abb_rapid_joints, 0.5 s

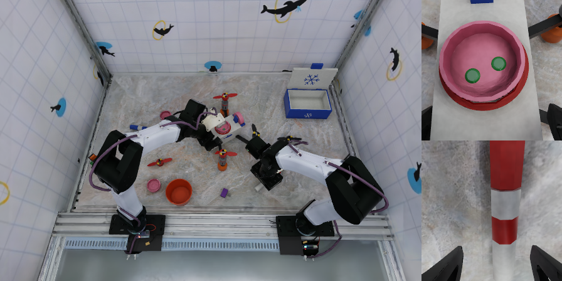R joints 40 83 43 -50 -1 92, 166 -168 31, 0 0 -100, -79 -61 0, 56. L joints -34 101 64 -17 17 23, 340 23 94, 31 -56 -77, -87 -49 0, 92. Camera -172 14 950, 49 2 -87, 1 -100 -2
T_ROB_R: MoveAbsJ [39.9,82.9,43.0,-49.6,-0.9,91.6], vmax, fine, tool0;
T_ROB_R: g_MoveTo 56.1;
T_ROB_L: MoveAbsJ [-33.8,100.8,63.8,-17.1,17.4,22.6], vmax, fine, tool0;
T_ROB_L: g_MoveTo 92.4;

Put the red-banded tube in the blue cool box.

T_ROB_R: MoveAbsJ [40.3,83.4,39.9,-46.1,-0.9,92.1], vmax, fine, tool0;
T_ROB_R: g_MoveTo 56.4;
T_ROB_L: MoveAbsJ [-33.8,101.5,63.5,-15.6,16.4,21.5], vmax, fine, tool0;
